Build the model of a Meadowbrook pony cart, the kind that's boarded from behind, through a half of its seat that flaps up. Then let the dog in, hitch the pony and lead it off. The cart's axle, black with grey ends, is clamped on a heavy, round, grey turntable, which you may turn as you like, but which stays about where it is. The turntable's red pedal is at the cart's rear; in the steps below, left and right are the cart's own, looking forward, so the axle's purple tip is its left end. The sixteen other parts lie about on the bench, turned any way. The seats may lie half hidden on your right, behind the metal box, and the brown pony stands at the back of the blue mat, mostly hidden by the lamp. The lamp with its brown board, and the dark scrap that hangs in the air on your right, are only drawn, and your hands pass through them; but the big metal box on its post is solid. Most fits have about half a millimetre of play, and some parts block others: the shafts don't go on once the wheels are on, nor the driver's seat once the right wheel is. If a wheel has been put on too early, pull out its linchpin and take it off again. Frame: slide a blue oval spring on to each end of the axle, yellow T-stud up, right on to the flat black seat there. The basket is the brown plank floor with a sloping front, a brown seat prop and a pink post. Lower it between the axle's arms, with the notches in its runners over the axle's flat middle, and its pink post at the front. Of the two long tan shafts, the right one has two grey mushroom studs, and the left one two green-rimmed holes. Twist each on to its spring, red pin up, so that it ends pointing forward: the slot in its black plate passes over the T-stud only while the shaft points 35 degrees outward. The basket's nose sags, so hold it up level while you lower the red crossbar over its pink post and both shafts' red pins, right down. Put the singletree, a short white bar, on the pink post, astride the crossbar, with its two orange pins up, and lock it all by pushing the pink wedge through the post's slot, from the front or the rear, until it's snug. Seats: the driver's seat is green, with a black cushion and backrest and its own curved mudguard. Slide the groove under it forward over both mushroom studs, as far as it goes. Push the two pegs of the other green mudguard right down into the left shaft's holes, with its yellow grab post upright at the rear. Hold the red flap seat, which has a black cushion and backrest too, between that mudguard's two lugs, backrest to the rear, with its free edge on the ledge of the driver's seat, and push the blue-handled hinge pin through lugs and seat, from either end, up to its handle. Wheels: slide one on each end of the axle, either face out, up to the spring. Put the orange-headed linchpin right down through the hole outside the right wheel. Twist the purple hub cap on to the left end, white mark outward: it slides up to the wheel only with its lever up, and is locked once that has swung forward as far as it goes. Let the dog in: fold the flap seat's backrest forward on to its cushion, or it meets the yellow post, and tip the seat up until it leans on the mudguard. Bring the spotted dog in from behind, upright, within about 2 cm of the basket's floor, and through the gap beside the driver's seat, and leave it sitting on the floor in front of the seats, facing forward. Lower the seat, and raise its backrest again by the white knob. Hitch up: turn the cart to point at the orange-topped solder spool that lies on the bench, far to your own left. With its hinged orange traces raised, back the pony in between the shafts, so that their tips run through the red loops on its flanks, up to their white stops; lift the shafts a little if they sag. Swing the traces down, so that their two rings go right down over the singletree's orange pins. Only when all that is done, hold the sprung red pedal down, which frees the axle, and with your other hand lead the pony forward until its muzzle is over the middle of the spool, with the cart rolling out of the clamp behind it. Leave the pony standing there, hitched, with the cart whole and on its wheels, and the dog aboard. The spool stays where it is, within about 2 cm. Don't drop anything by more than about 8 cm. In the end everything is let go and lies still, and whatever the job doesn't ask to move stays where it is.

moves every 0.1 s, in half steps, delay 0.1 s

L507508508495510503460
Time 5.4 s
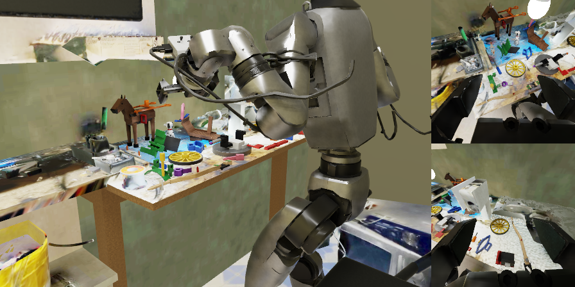C517 R573525527409525533535502594082e611534473 L483531428467556576590495543082e529530387

L513514515492522507460
L517516518490526506460
L519518516488528508469e514484485
L521520519488530508481e514478481
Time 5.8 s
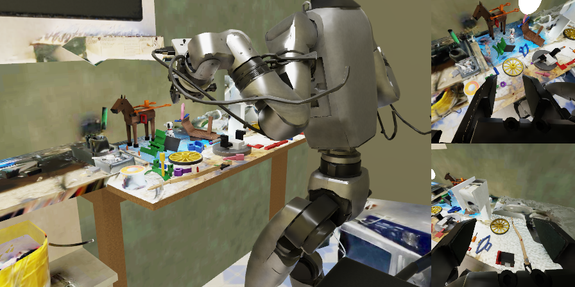C517 R573525527409525533535502594082e611534473 L486534430474559576595500532025e530529386

L518516520490530508493
L518514522492530509500
L518516520490530508500
L517516516490528508500e501476484
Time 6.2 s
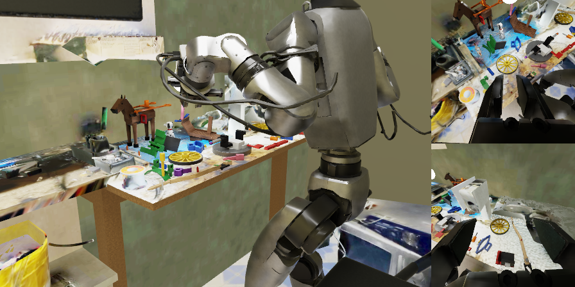C517 R573525527409525533535502594082e611534473 L489536434486562577599505514019e531526384

L517518516488528508500e498472481
L521518519490530508500
L518514520492528507500
L519516518490528508500
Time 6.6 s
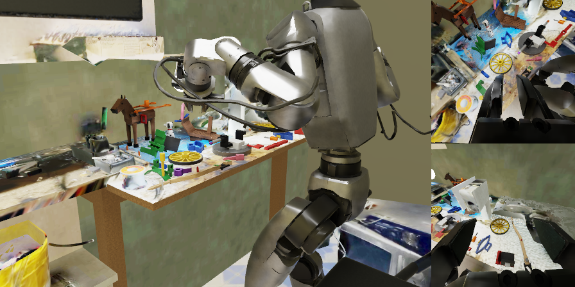C517 R573525527409525533535502594082e611534473 L492540437496566575599510497019e531523382

L517520516488528508500
L517518516490526508500
L517518516490528508500e483476492
L519518518490530508500e479474491
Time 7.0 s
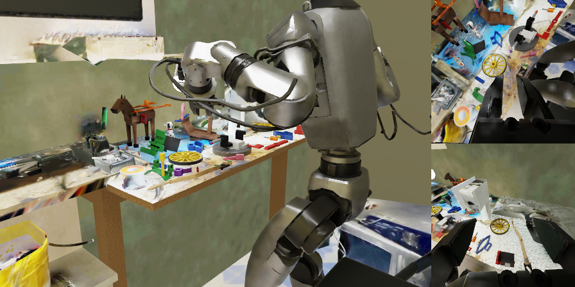C517 R573525527409525533535502594082e611534473 L495542439503571571598513483019e528522381

L517516516490528508500
L519516518492526507500
L517518518490528508500
L515516517490526508500
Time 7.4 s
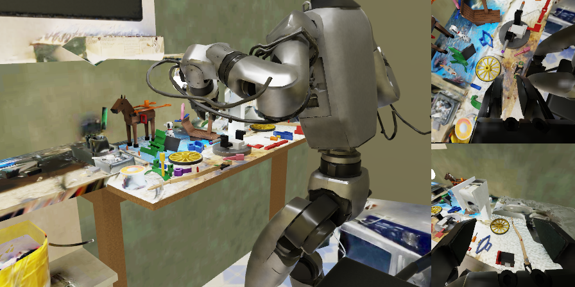C517 R573525527409525533535502594082e611534473 L499546443513576564592515463019e524518381

L517518518490528508500
L517518518490528508500
L517516516492526509500
L517518516490526508500
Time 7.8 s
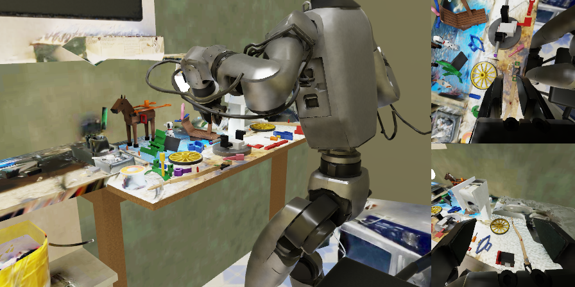C517 R573525527409525533535502594082e611534473 L501549445519580557585516449019e519516382

L517518518490528508500
L517516518490528508500
L519518516490528506500
L519520516490528508500
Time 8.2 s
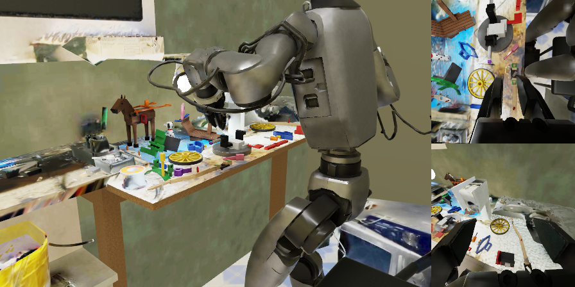C517 R573525527409525533535502594082e611534473 L505552449525584548573516434019e512514385

L515518514490526508500
L517520514490526506500e464480525
L519520516490530506500e463486531
L519520514490528506500
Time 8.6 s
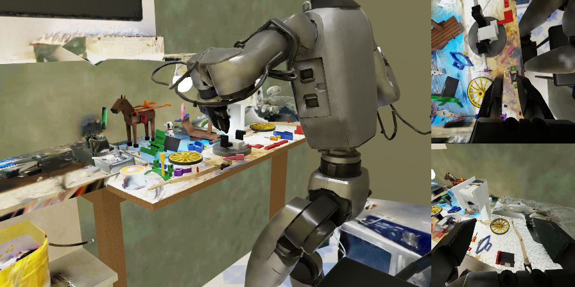C517 R573525527409525533535502594082e611534473 L507555452527588539560516422019e506512390

L522522513489526504500
L521524509487526505500
L518522510487526505500
L517522508487524505500
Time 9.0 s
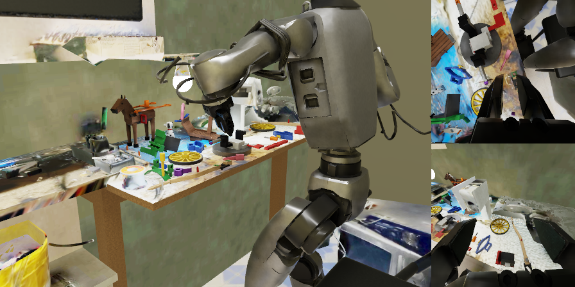C517 R573525527409525533535502594082e611534473 L511558455530591529546513412019e501514396

L515520507489524506500
L513518507490522506500
L509514506492520507500
L509510508492518507500
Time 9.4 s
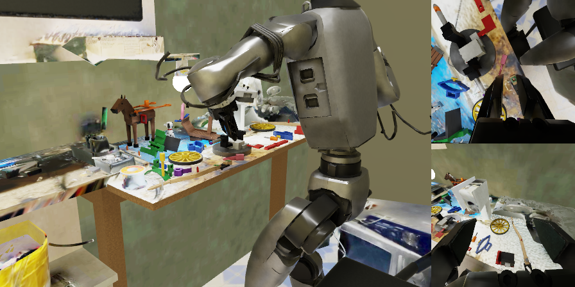C517 R573525527409525533535502594082e611534473 L513561457531593521535509407019e499517401

L506508510494516507500
L506508510494514507500
L504508509495514505500e487494524
L504506509497512505500e485490523
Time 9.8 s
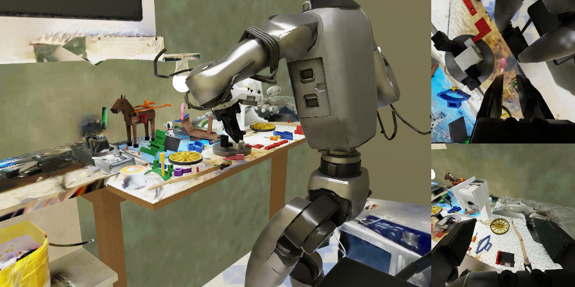C517 R573525527409525533535502594082e611534473 L515563458530595513524506403019e497519406

L505506507497510503500
L507504504498508502500
L502502509500508502500
L500500510499508504500
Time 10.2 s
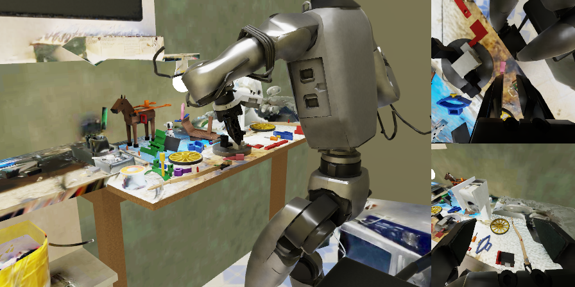C517 R573525527409525533535502594082e611534473 L516564459530595510520504402019e496518409

L500500510499510504500
L500500510499508504500e490488518
L500500508501508504500e488486516
L503500507499508504500
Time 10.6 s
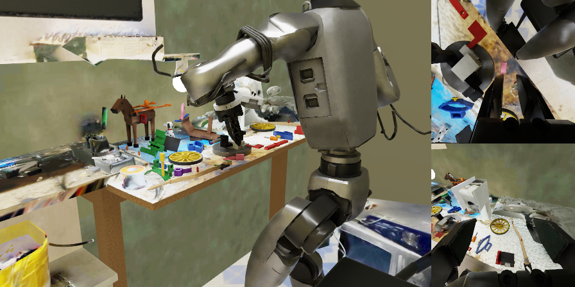C517 R573525527409525533535502594082e611534473 L516565460528596507514503401019e495519412

L507502506498508502500
L502500511500508502500
L500500510501508504500
L499500512501508504500
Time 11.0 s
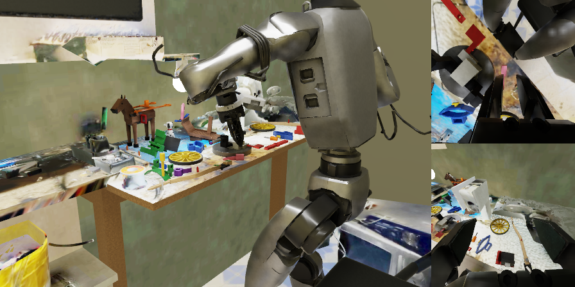C517 R573525527409525533535502594082e611534473 L517566460528596504510501401019e494518414

L501500513501508504500e489488520
L498498510501506504500e490484516
L499498504
hold
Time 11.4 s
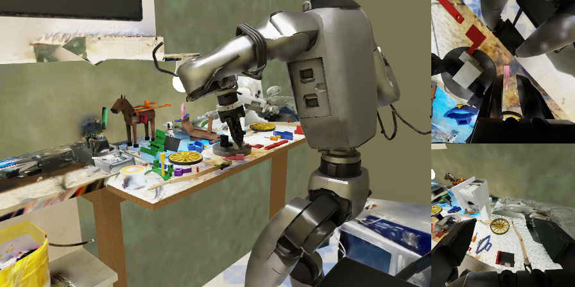C517 R573525527409525533535502594082e611534473 L517566461526596502507500400019e493517416

L499494506
L496494507
L496494507
L498494508
L498492508
L498492508
L498492508
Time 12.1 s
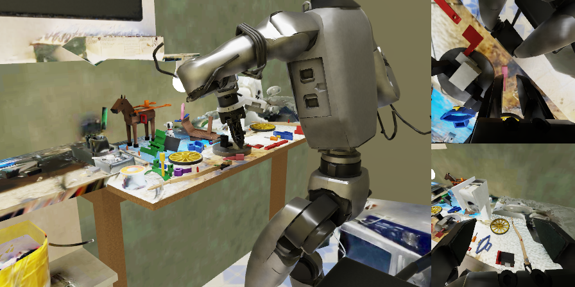C517 R573525527409525533535502594082e611534473 L518567460526596501507499400019e493517416

L498492508
L498492508
L499494506
L499494506
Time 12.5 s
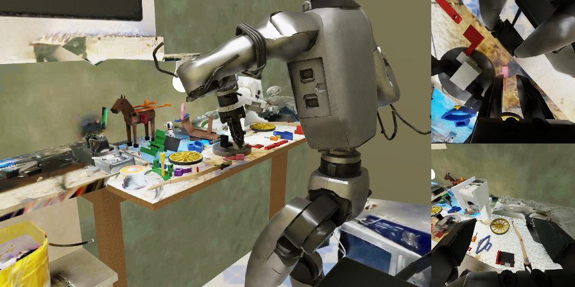C517 R573525527409525533535502594082e611534473 L517567460526596501507499400019e493517416

L498498508
L498500508
L498502508
L496504507
L499506506
L499506506
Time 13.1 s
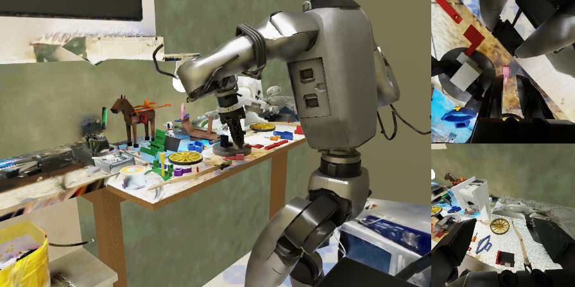C517 R573525527409525533535502594082e611534473 L517568461527596501507500400019e493517416

L499506506502498500500
L496506507
L498506508e497494505
L499506506e497494505
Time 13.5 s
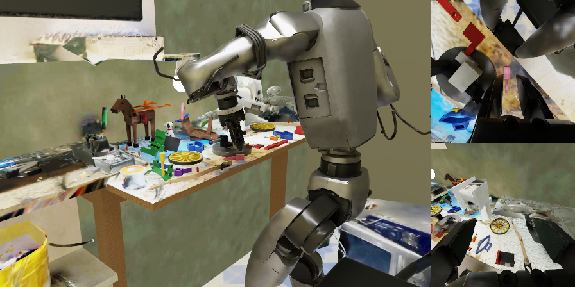C517 R573525527409525533535502594082e611534473 L517569462526596502508500400019e493518417

L499506504
L497506503
L497502503
L499500504
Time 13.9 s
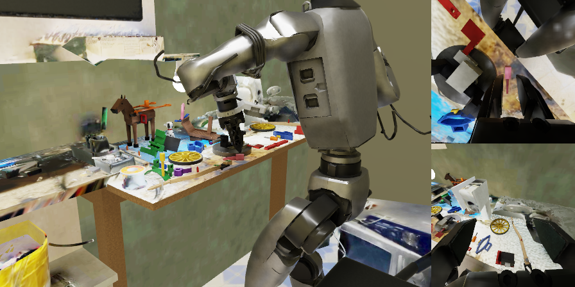C517 R573525527409525533535502594082e611534473 L517570462526597502508500400019e493517417

L501498504
L499498504
L499498504
L499498504
L499498504
L499498504
L499498504
L499498504
L499498504
L499498504
L499498504
L502502502
L502504502
L502508502
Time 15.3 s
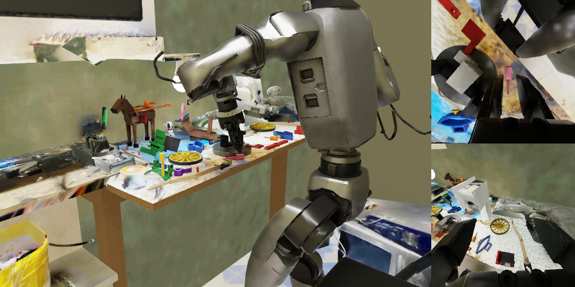C517 R573525527409525533535502594082e611534473 L517570462526596502508500400019e493517417

L502510500
L502510500
L502508500
L500506500
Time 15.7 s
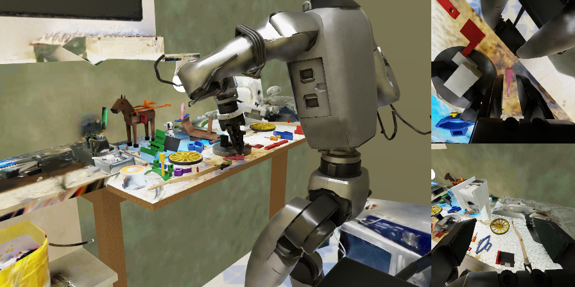C517 R573525527409525533535502594082e611534473 L518572462527596502508500400019e493518418

L500506500
L500508500
L502508500
L502508500
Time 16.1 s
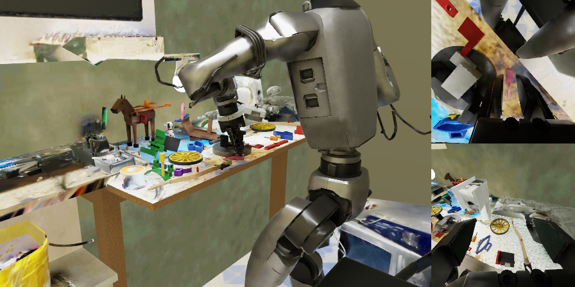C517 R573525527409525533535502594082e611534473 L518573462527596502508500400019e494519418

L502508500
L502510500
L502508500
L502506500
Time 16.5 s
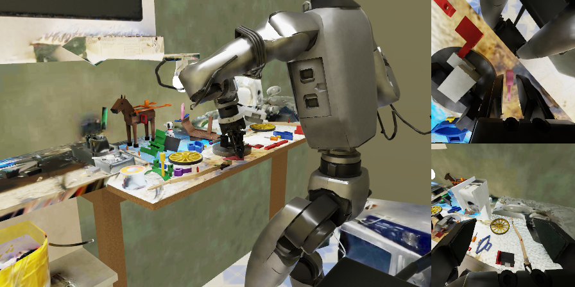C517 R573525527409525533535502594082e611534473 L518574462527596502508500400019e494519418

hold
hold
hold
hold
L500502500500500500481
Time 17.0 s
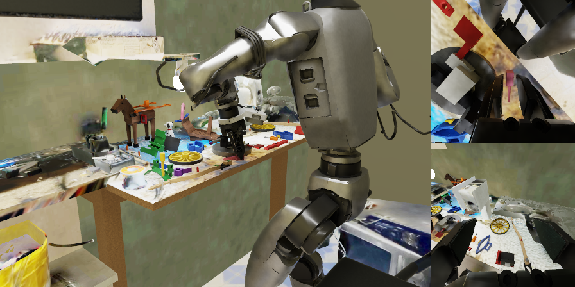C517 R573525527409525533535502594082e611534473 L518575462526596502508500400019e494520418

L500502500500500500481
L500500500500500500491
L500500500500500500491
L500500500500500500491
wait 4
L498488500
L498476500
L498466500
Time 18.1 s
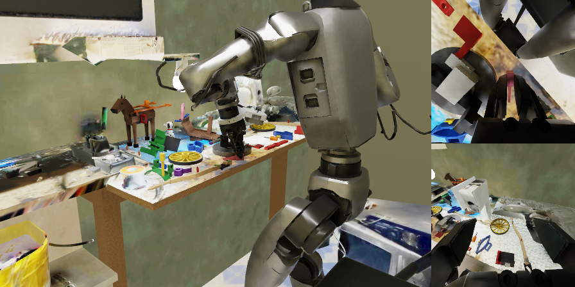C517 R573525527409525533535502594082e611534473 L518574462526596502508500400010e494519418

L500466502
L493470496
L488472491502502498491
L482470488504504499491
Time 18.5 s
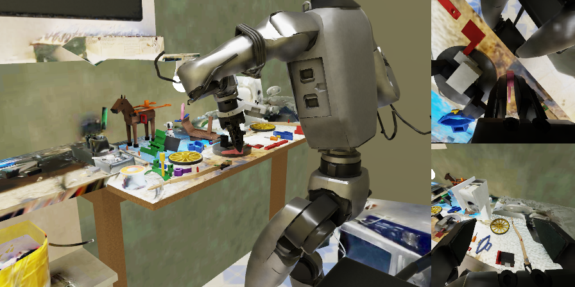C517 R573525527409525533535502594082e611534473 L517570461526597502508500400010e493517417

L484470488505506497491
L484470488504506499491
L486472491504506499491
L484478488502506498491
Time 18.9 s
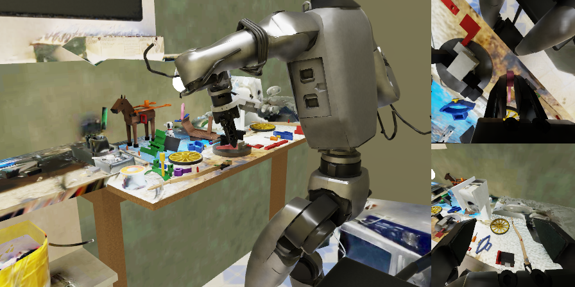C517 R573525527409525533535502594082e611534473 L513565458526596503506502400010e492512412

L480486488502506498491
L475490484502506500491
L471492482502506500491
L474492480502506498491
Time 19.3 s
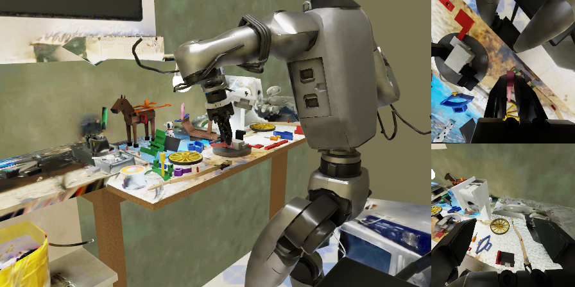C517 R573525527409525533535502594082e611534473 L509563455526596502502502400010e493509409

L473492482502506498491
L482494488
L480498488502504500491
L479502485500504500491
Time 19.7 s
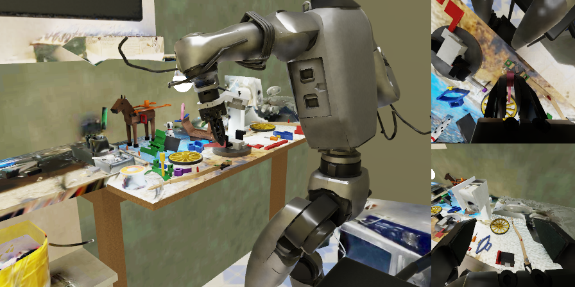C517 R573525527409525533535502594082e611534473 L506563452527596502498503400010e493506406

L471504482500504502491
L471504482500506502491
L472504480
L475504482500504502491
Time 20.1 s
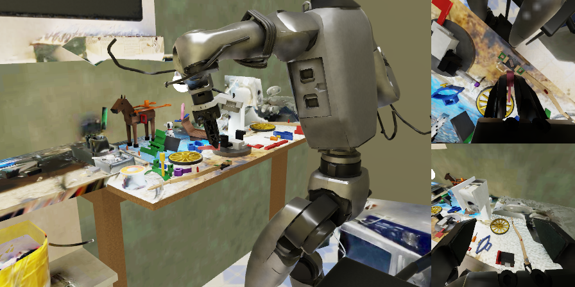C517 R573525527409525533535502594082e611534473 L502564449526597501494502400010e494505404

L479504485500504502491
L480508488
L485512486
L486512487500502502491
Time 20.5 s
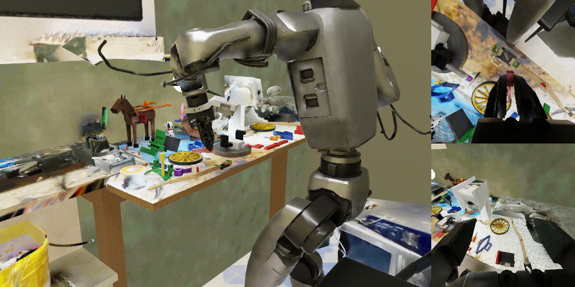C517 R573525527409525533535502594082e611534473 L499566447526597500492502400010e494505404

L488512489
L486510491
L488510491498500502491
L491508494
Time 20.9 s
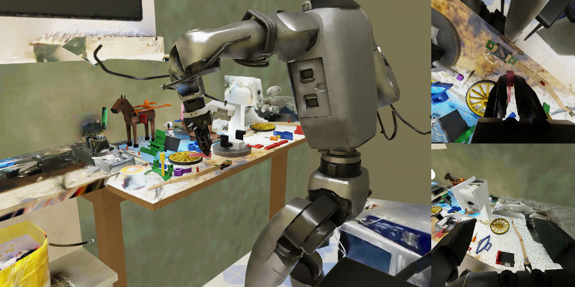C517 R573525527409525533535502594082e611534473 L497568445525597500490502400010e494505404

L493508494
L491508494
L493506494500500500491
L493506494
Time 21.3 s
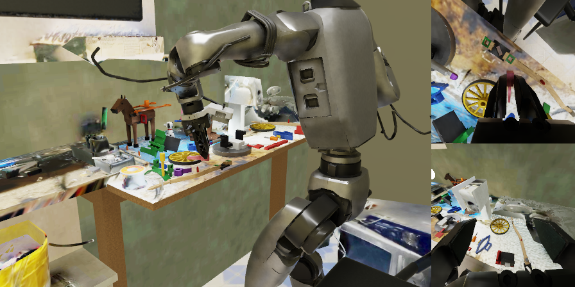C517 R573525527409525533535502594082e611534473 L496569445524597499490501401010e494506404

L495506495500500500491
L493506494
L493504496498500502491
L493504494
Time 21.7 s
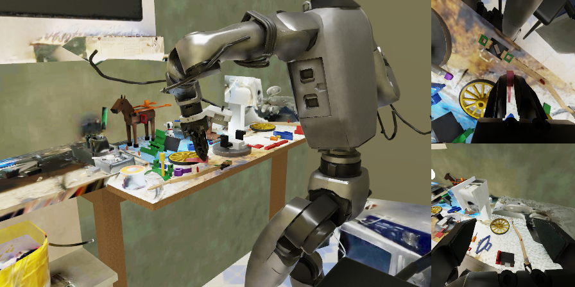C517 R573525527409525533535502594082e611534473 L496570444524597499489501401010e494506404

L495506495
L493504496
L493506494500500500491
L493506494
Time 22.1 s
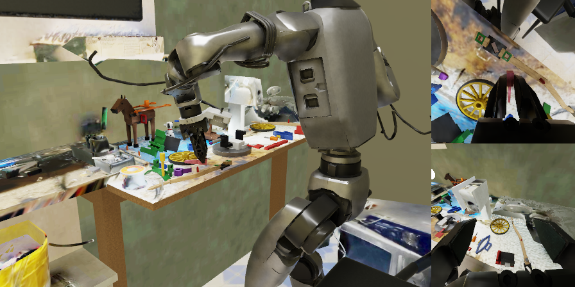C517 R573525527409525533535502594082e611534473 L495571443524597498488501401010e494507404

L493504494
L497502497
hold
hold
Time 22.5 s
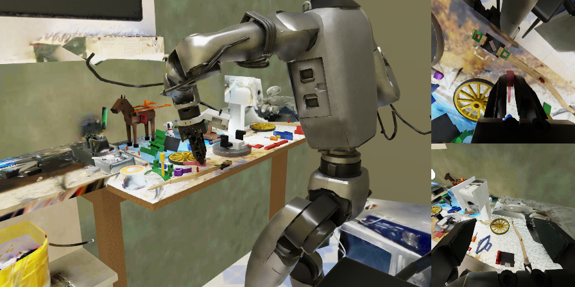C517 R573525527409525533535502594082e611534473 L494572443524597498488501401010e494507404

hold
L498502500
L498504500
L498506500
L498508500
L498508498
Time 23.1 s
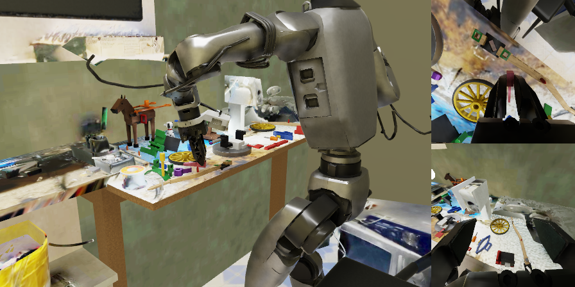C517 R573525527409525533535502594082e611534473 L494572443524597498488501401010e494507404

L498508498
L498508500
L498508500
L498508500
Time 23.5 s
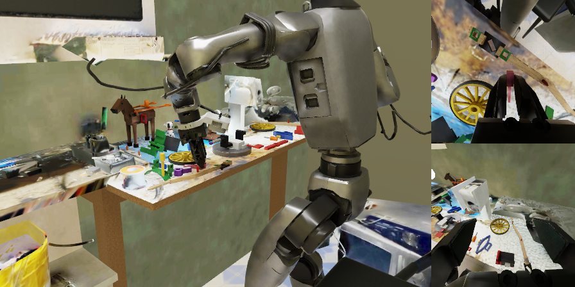C517 R573525527409525533535502594082e611534473 L494574443524597498488501401010e494508405

L498506498
L498504500
hold
hold
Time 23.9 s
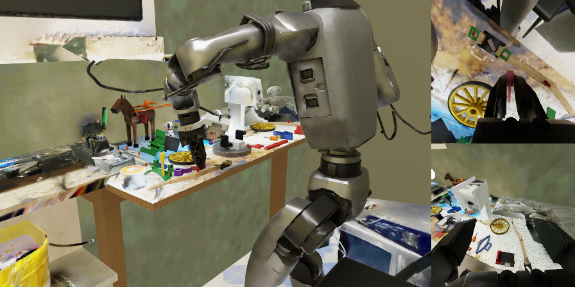C517 R573525527409525533535502594082e611534473 L494575443524597498488501401010e494509405

hold
L500500500500502500514
L500500500500502500509
L500500498500500500506
hold
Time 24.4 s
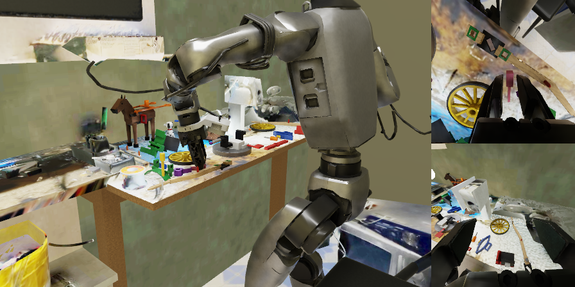C517 R573525527409525533535502594082e611534473 L494575443524597498488501401019e494509405

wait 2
L496486499
L496476501
L497466503
L496462507
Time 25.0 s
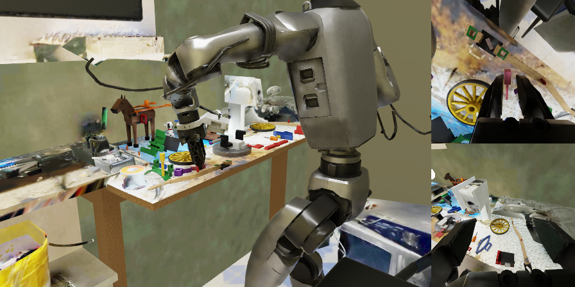C517 R573525527409525533535502594082e611534473 L494573442524597497488500401018e494507404

L494462507
L494462507
L497474505
L501486504
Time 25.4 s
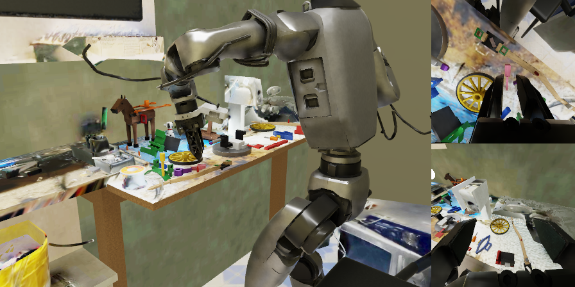C517 R573525527409525533535502594082e611534473 L493568442524597497489500401018e494505404

L501494504
L499494506
L497494503
L497494503
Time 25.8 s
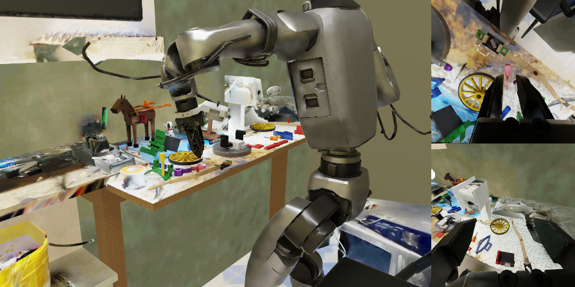C517 R573525527409525533535502594082e611534473 L493567442524597497488500401018e494504404

L497494505
L497494505
L497496503
L497496505
L497496505
L497496503
L497496505
L497496516499496504525
L494494527498494508525
L494494538498492510515
L492496537498492510500
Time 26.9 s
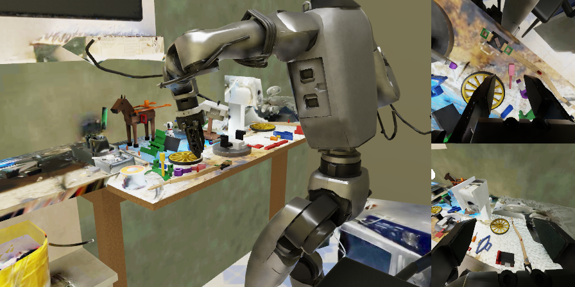C517 R573525527409525533535502594082e611534473 L493567446522598497491499400043e493506406

L490496537496490511500
L491496533496492511500
L491496533496492511500
L491496531496492511500
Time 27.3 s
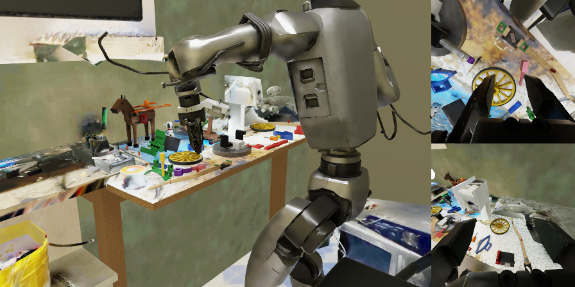C517 R573525527409525533535502594082e611534473 L492567451517598496496496400043e492508409

L490496535497492514500
L490496535497494514500
L492496535497494514500
L492494529497494512500
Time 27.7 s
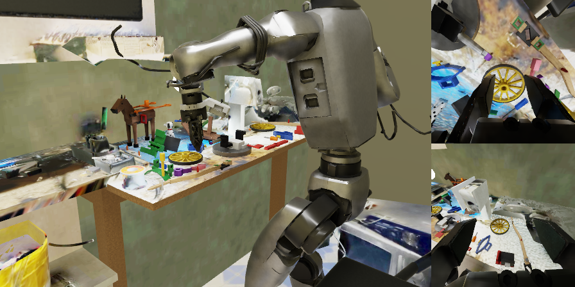C517 R573525527409525533535502594082e611534473 L491567457511599494500494400043e491510414

L490494528497494514500e493492531
L487494532497494516500e492488535
L490498535497494516500
L493502533497492514500
